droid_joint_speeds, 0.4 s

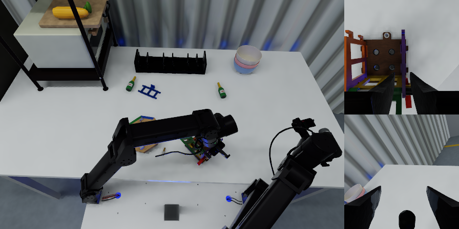R joints -44 25 40 -29 0 30, 168 -474 277, 71 -66 -23, -67 -55 -49, 69. L joints -70 126 120 -66 -8 -22, 178 -150 115, 19 -22 -96, -75 -66 0, 23. Camera -171 4 853, 56 1 -83, 2 -100 1

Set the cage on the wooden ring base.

[0.00, 0.00, 0.00, 0.00, 0.00, 0.00, 0.21, 0.01, 0.04, -0.07, 0.11, 0.00, 0.01, 0.74]
